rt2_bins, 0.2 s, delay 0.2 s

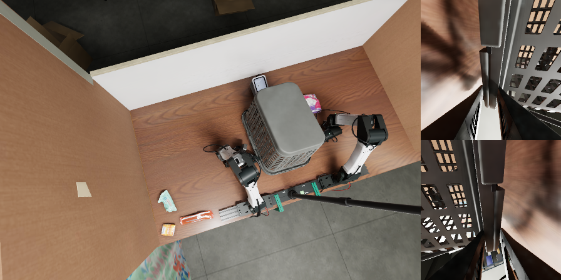R 236 -153 63, -14 96 -24, -14 -26 -96, 24. L 240 160 58, -18 -95 -25, 14 -27 95, 23. Camera 183 463 1190, 21 -7 -97, -29 -96 0

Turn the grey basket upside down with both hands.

0 128 122 127 123 129 128 115 128 133 126 133 128 127 114
